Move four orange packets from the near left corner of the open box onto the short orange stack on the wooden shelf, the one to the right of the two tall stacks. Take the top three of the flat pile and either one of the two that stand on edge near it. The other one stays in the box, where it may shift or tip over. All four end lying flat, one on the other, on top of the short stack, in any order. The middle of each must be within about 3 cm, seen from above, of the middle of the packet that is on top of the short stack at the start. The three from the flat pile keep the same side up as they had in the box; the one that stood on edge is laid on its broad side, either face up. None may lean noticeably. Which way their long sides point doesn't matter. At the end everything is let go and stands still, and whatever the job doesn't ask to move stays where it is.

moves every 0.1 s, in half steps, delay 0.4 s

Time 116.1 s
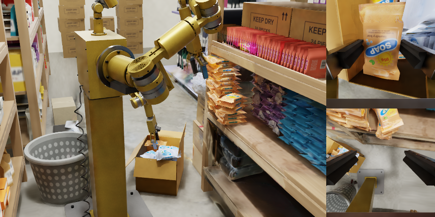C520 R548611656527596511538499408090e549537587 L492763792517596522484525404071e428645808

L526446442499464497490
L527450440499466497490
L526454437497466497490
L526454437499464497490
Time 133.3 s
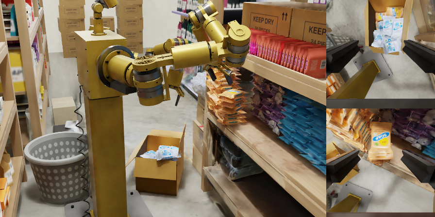C520 R575616653543582539568499427083e569564566 L508673737478596518596525487086e485603764

hold
hold
hold
hold
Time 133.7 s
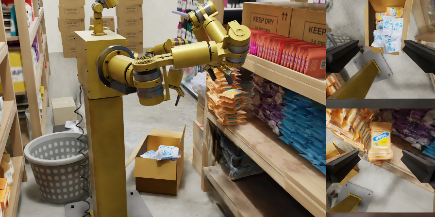C520 R575616653543582539568499427083e569564566 L508673737478596518596525487086e485603764

hold
hold
hold
hold
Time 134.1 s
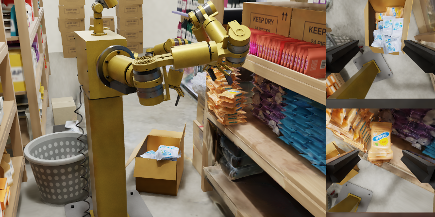C520 R575616653543582539568499427083e569564566 L508673737478596518596525487086e485603764

done
